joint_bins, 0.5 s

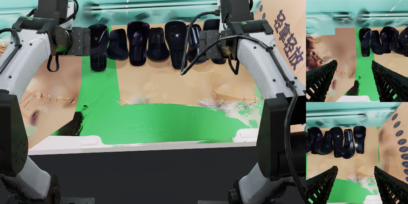R joints 9 87 68 -38 3 6, 386 -181 153, 55 3 -83, 3 -100 -1, 83. L joints -5 85 67 -38 -3 -7, 385 205 154, 56 1 -83, 3 -100 1, 82. Camera -237 -23 931, 51 1 -86, 3 -100 0

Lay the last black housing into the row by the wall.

done
